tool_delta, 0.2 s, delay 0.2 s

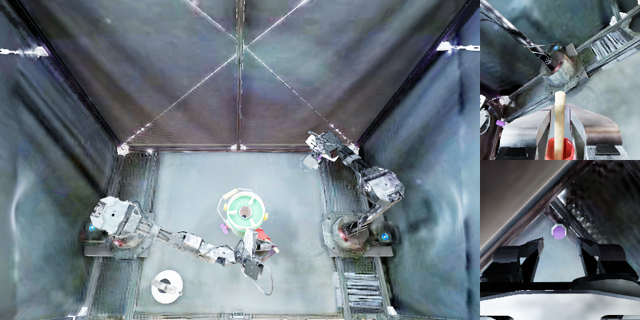R 396 1127 607, 17 97 19, 74 0 -67, 44. L 124 961 149, 91 38 13, -13 59 -80, 9. Camera 1228, 1 89 45, 100 -1 0

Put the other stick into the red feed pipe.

R500500500500500500501 L487499496500501500491
